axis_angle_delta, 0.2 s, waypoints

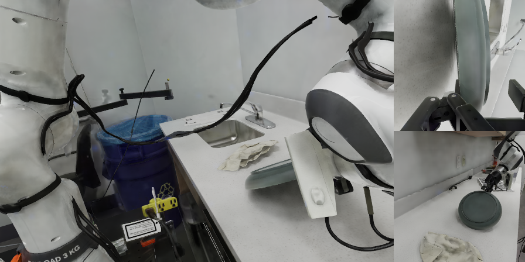R 542 -48 138, 23 87 -44, 2 45 89, 61. Camera 187 -449 404, 23 92 -31, 94 -30 -16

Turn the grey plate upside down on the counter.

position: 0.3 -1.3 -6.1; rotation: -0.95 0.06 0.31 9.5; gripper: 7.4
